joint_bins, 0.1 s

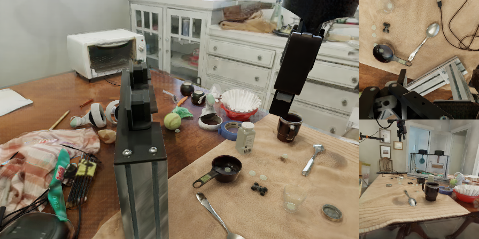R joints 4 -20 19 -127 0 111 17, 432 178 354, 9 -8 -99, -9 99 -9, 89. Camera 390 516 500, 45 -73 -51, -84 -54 2

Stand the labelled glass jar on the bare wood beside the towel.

124 129 123 124 127 133 128 255
